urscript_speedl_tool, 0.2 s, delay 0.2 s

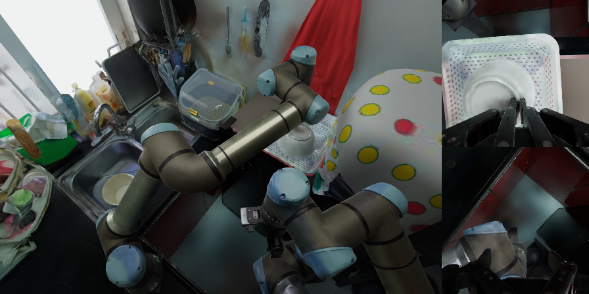R 120 732 197, 0 100 0, -4 0 100, 87. L 264 765 633, 7 100 -7, -75 10 65, 8. Camera 1229, -2 82 57, 100 3 0

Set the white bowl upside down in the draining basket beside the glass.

speedl(in_tool([0.000, 0.000, 0.000, 0.00, 0.00, 0.00]), a=5) # right
rq_move(1) # right
speedl(in_tool([0.002, 0.005, 0.042, 0.00, 0.00, 0.00]), a=5) # left
rq_move(254) # left
